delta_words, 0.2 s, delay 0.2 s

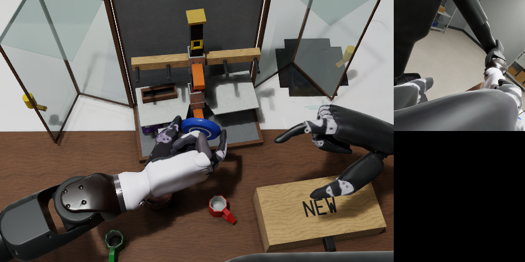R 140 592 251, -77 15 -62, -60 -49 63, 80, tips -26 74 166, -26 170 168, -36 102 114, -47 103 106, -63 105 95. L 2 668 356, 21 9 97, 96 15 -22, 61, tips 14 94 156, 12 174 153, 27 113 100, 43 111 100, 65 111 101. Camera 858, 0 89 46, 100 0 0

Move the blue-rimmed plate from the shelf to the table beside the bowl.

R right 0 close 1i500500500 L right 33 up 23 near 41 tipnear 3 cw 11 tipright 5 close 17t500500500
